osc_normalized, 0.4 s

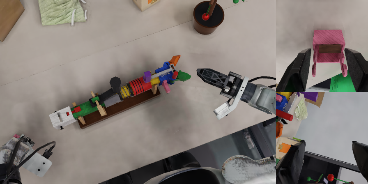R 274 -178 213, 71 70 -9, -17 29 94, 64. L 268 341 56, 23 19 -95, -61 80 1, 44. Camera 66 65 940, 28 -10 -96, -33 -94 0

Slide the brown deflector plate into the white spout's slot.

[0.000, 0.000, 0.000, 0.000, 0.000, 0.000, -0.61, 0.007, 0.001, -0.007, 0.000, 0.000, 0.000, -0.10]
